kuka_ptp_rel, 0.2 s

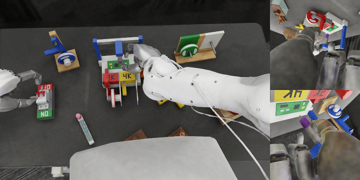R joints 89 -16 -37 74 -43 -30 -25, 563 57 116, 20 58 -79, -95 32 1, 27, tips -40 -75 199, -37 -109 196, -16 -72 106, 1 -77 95, 21 -84 84. L joints 80 -93 -11 108 -94 -3 18, 403 314 229, 18 -37 -91, 95 -15 26, 33, tips -46 74 198, -44 117 198, -17 71 106, 1 78 96, 18 81 87. Camera 158 26 840, 37 0 -93, -1 -100 0

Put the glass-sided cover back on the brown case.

R: PTP_REL {A1 3.74, A2 -3.04, A3 -3.76, A4 6.03, A5 0.33, A6 0.39, A7 4.07}
R: GRIP(29.8)
L: GRIP(35.0)
